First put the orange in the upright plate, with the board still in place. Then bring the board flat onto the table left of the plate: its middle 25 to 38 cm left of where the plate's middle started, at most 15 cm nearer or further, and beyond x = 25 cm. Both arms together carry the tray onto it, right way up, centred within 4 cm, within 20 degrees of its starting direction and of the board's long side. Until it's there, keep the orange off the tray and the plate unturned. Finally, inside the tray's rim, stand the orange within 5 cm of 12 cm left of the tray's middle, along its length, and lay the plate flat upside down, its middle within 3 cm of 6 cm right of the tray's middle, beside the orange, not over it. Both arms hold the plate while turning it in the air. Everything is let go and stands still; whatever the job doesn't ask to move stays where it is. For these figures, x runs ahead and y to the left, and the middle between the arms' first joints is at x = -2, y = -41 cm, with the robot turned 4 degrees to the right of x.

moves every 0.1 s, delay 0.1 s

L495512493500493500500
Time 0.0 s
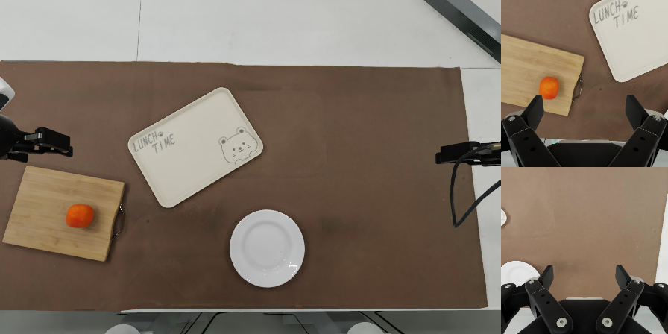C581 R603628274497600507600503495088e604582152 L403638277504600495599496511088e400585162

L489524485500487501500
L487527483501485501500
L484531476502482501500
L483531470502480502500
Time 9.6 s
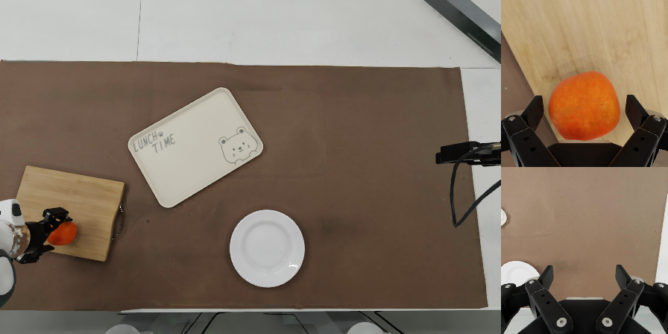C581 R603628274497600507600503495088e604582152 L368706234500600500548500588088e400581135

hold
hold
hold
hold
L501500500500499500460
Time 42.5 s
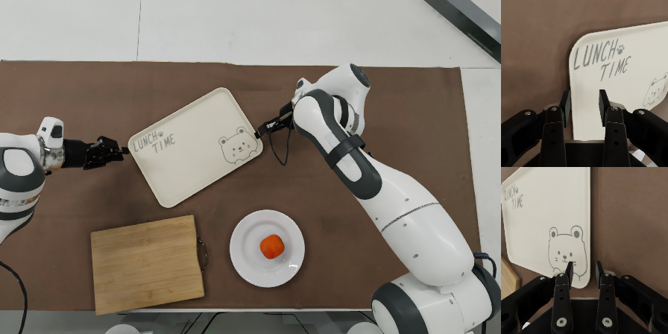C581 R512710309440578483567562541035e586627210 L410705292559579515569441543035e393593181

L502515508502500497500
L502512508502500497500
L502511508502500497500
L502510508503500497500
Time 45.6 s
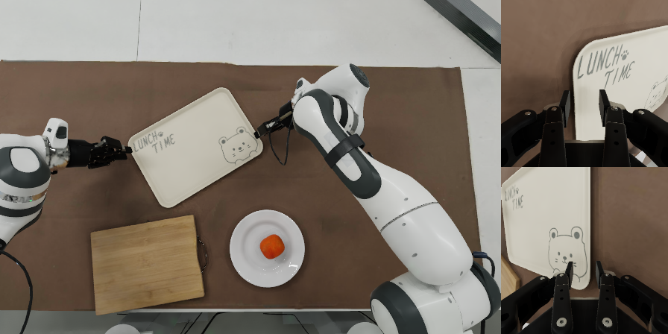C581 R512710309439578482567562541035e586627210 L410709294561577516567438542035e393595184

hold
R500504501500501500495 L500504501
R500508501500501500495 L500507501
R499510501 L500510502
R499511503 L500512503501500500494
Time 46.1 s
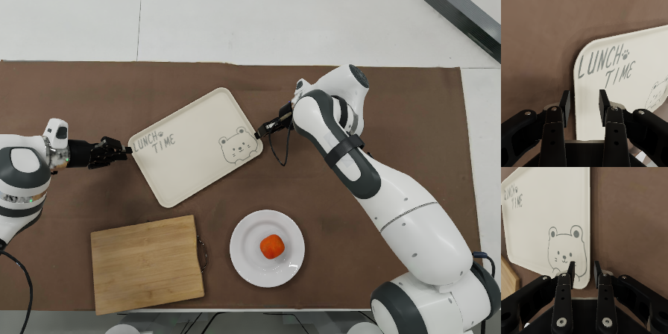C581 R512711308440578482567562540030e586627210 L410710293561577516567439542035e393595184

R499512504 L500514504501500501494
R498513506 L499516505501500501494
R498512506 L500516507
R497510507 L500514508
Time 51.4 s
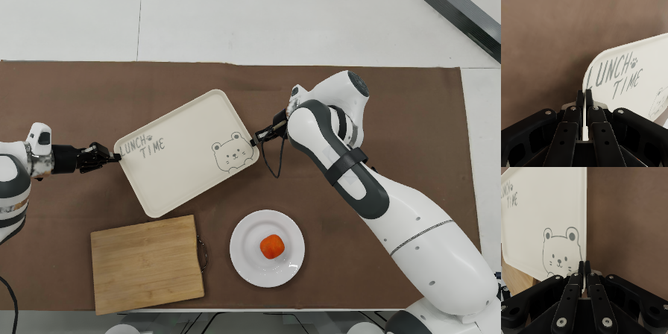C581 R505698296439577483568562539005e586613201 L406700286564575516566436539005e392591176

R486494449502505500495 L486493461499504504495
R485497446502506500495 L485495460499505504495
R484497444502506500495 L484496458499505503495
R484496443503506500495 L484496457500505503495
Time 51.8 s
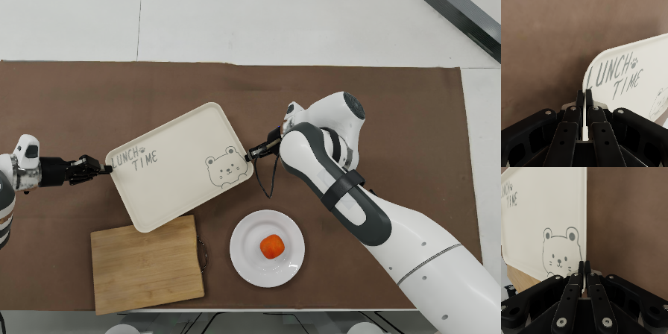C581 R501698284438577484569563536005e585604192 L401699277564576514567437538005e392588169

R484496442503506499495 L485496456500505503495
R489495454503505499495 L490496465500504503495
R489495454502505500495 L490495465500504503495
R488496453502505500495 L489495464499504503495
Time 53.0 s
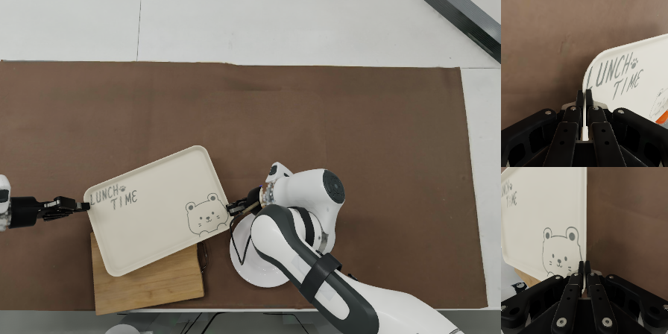C581 R488698249437577489572563530005e585590170 L388698251564576508571437531005e392583154

R487495450503506500495 L489496461500505502495
R489495458503505500495 L492496466500504502495
R489495457503505499495 L492495465499504502495
R489494455503505499495 L493495463499504502495
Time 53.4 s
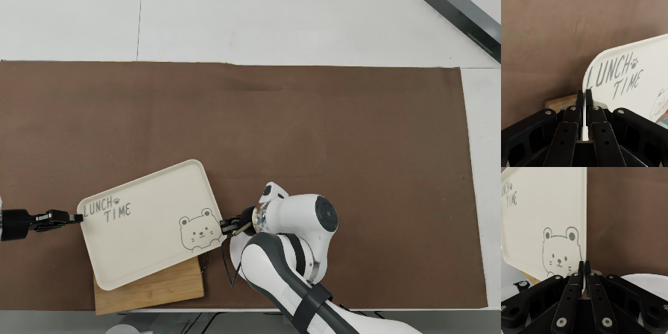C581 R484698237437577491573562528005e585587163 L384699242564576507572437529005e392583150

R487495451503505500495 L491496460499504502495
R491495462503505500495 L494496468500504502495
R491496461503505500495 L495498466500503502495
R491498459503504500495 L494500464500503502495
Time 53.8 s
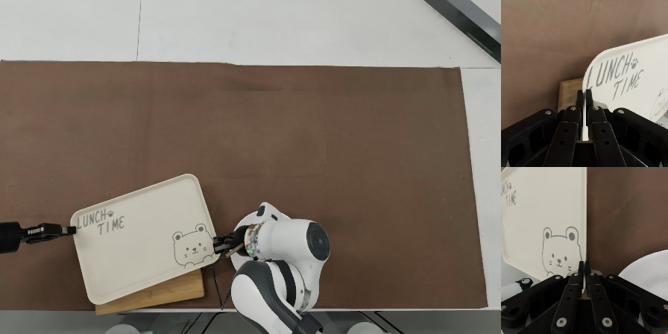C581 R480698226437577493574562526005e584586158 L380699234564576505573437527005e392582147

R490499459503504500495 L494501463499503502495
R489504459504504500495 L493506461499503502495
R490506461504504500495 L494508463499503502495
R493507468504503500495 L496509467
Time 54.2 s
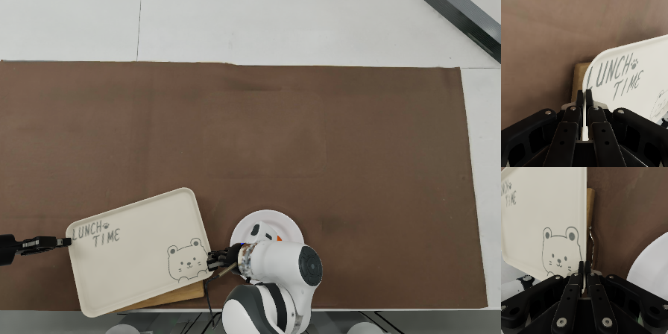C581 R476701215437577494574563523005e584585154 L376702225564577504574437526005e393582144

R496508476504502500495 L499511472
R498509484505501500495 L501511476
R498509489505501500495 L501511480
R497509492505500500495 L500510482
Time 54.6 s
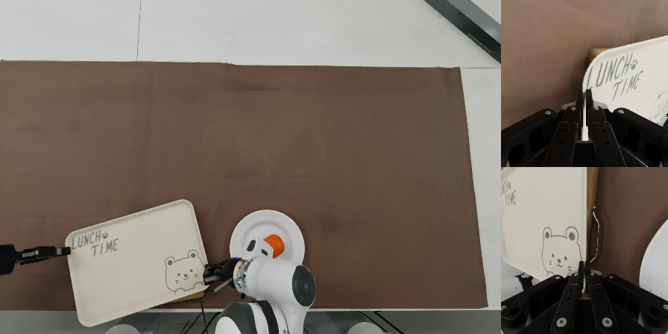C581 R474704208437578494575562522005e583585153 L375705220565576503573437525005e392582143

R497506495505500500495 L500507485
R497507498504500500495 L500507487
R497508500504500500495 L500508489
R498509500504500500495 L500510490
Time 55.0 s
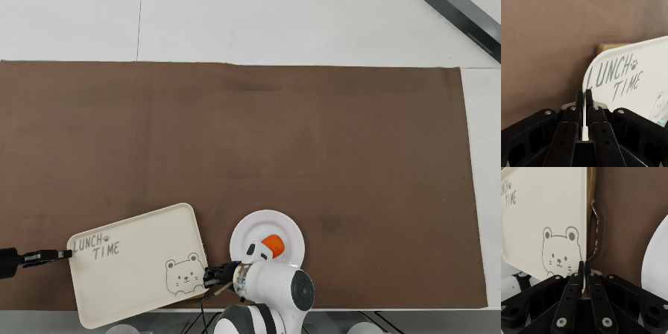C581 R474706206437578494575562522005e582585153 L375707218564576504573437525005e392582143

R497511501505501500495 L500511491
R497512501505501500495 L500512492
R497509502505501500495 L500510493
R497506503504500500495 L500508493
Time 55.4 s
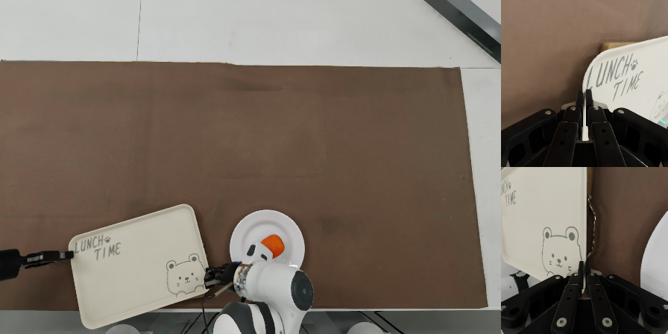C581 R474709205437577494575563522005e581586154 L375709217564577504574438525005e392582143

R497503505504500500495 L500506494
R497502505505500500495 L500505495
R497501505505500500495 L500505495
R497501505505501500495 L500505495
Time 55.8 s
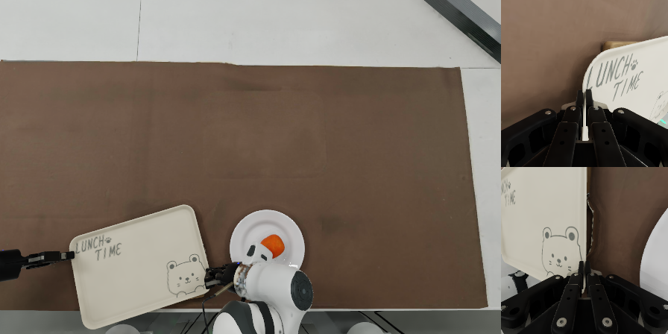C581 R474710205437577494575563522005e580586155 L375710217564577504574438525005e392582143

R497501506504501500495 L500504495
R497500506503501500495 L500504496
R498498506 L501503496
R499498506 L502502496
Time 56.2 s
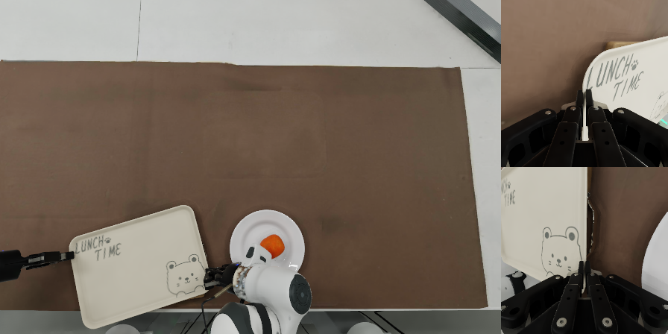C581 R474710205437578496575562524005e580586155 L374710217563577504574438525005e392582143

R499498506 L502502496
R499498506 L502502496
R500497503 L501501498499501500495
R500497501500500500495 L500499500500500500495
R500497501500500500522 L500499500500500500522
R500497501500500500522 L500499500500500500522
R500497501500500500522 L500499500500500500522
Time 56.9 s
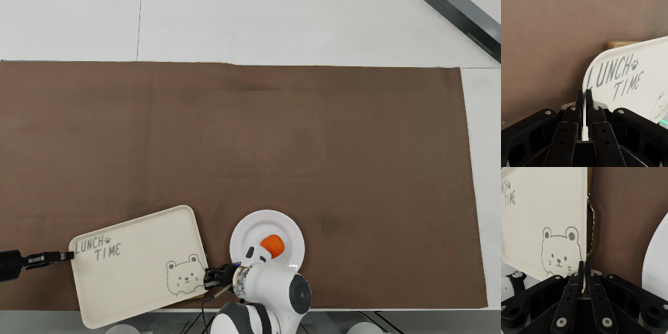C581 R473710205437577496575562524017e580586155 L375710217563577504574438525016e392582143

R504500501500501499509 L499499501500500500511
R508503501 L497498501
R509504501 L496498501
R509504501 L496498501
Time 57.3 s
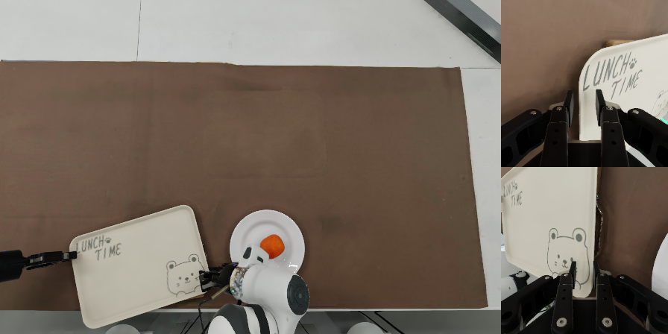C581 R472709205436577496574563524026e580586155 L375710217563577504574438525027e392582143

R508504500 L497498501
R507503499 L498498502
R504501499 L499498502
R503499499 L499498502
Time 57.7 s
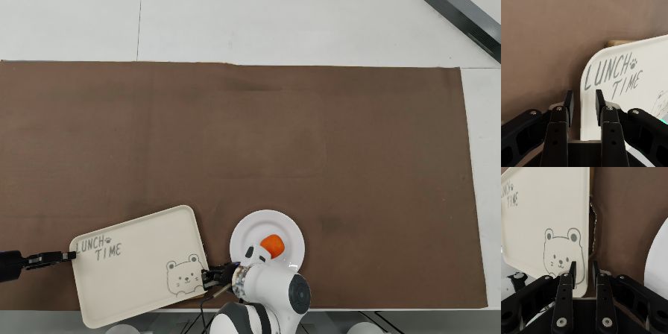C581 R473710205437578496575562523026e580586155 L374710217563577504574438525027e392582143

R509490502 L491490498
R516482504 L483483495
R523472506 L482476494
R528464505 L484471494
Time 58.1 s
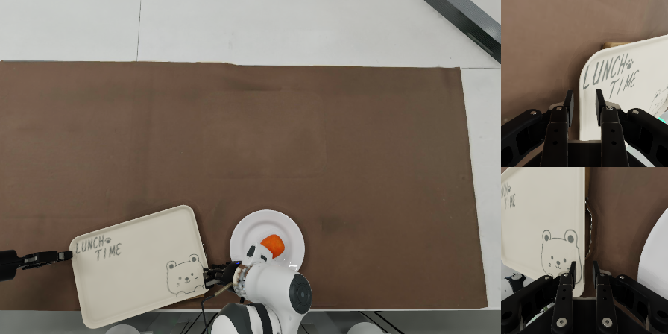C581 R476708207438579497576561523026e582585153 L372707217564577504574437524027e392582142

R528456503 L503472500499499501511
R527452501 L520474505499499502511
R525450500 L534476508499500502511
R520461498 L532483507
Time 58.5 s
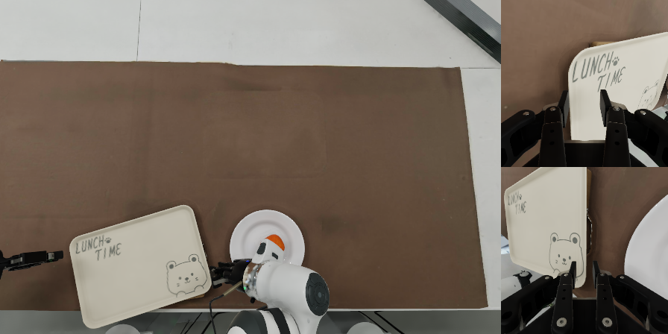C581 R481697210438578498576561523026e588583144 L374699219564576504574437524038e394582138

R521465499499498501500 L536485508500500502509
R524468500498498502500 L539485508501499501509
R527467503498499502500 L544483511501498500509
R523473502 L537487509
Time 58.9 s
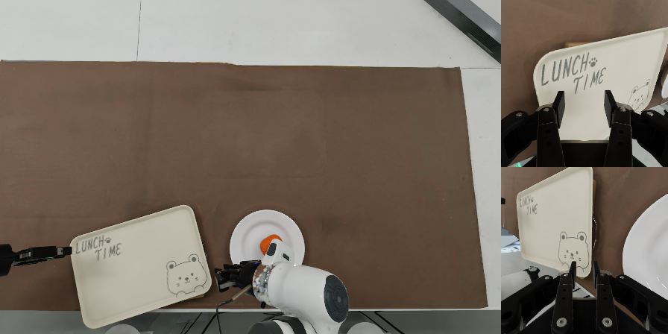C581 R486687211437577497575562523026e594582136 L383694223563578501575438523047e397582134

R527477502499499502500 L539488507502498501507
R532481502498499503500 L542489506503499501507
R538482503497499504500 L548489507504500501507
R531486502498498504500 L538493505504500501500
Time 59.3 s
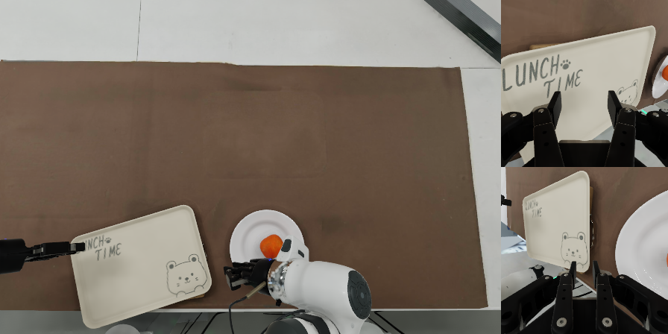C581 R494682213435576496574564520026e598582131 L395689225563578500576438521055e400582130

R535489503499498505500 L538496503505501502505
R538493503499497506500 L540497501506502503505
R544495505499497507500 L547498500507503503505
R535494503500498507500 L538499499506502503500
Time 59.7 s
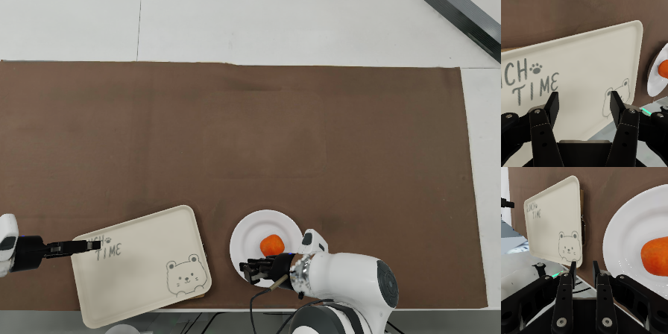C581 R504681216433574493572567517026e602582129 L406688227562579500578439514060e402582125

R535493504499498508500 L539500497506503503500
R535491503499498508500 L541500496507503503500
R539491504499498509500 L546500496508505504500
R532491504500498508500 L538501496507503503500
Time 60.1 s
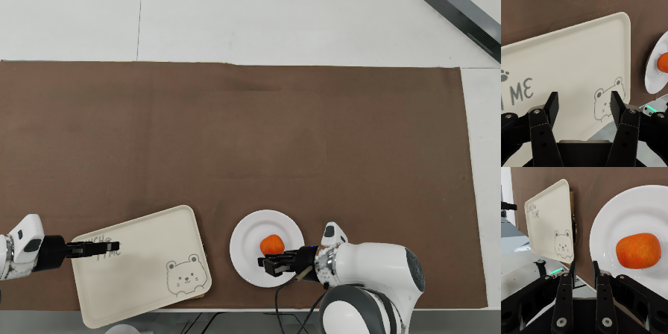C581 R515682218429570492569571515026e604582127 L418687227559581499580441505060e403583121

R534491504500498508500 L538501495507503504507
R536492504500498508500 L540501495507504503507
R541492505500498509500 L545501495508505504507
R534492504501498508500 L536502496507503503500
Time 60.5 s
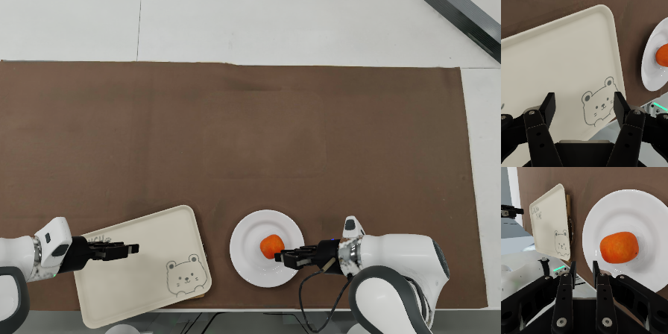C581 R526682221425565490564576512026e606582128 L430686226556583499582444494067e404584117

R535492504501498508500 L537502496507504503500
R536492504500498508500 L538502495507504503500
R540493506500498508500 L543502495508505503500
R532493506500498507500 L534502496507504503500
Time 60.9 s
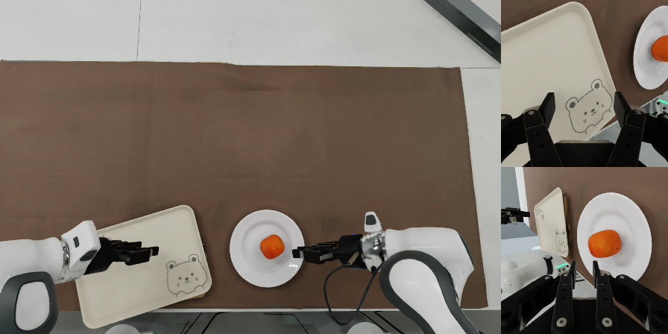C581 R537682223421561489560580509026e607582128 L443686225554584499583447484067e404585115

R531496507501498508500 L535502495507504503508
R529500508500498507500 L537501496507504503508
R532503510500498508500 L543500497508505503508
R526503510500497507500 L535500498506504502500
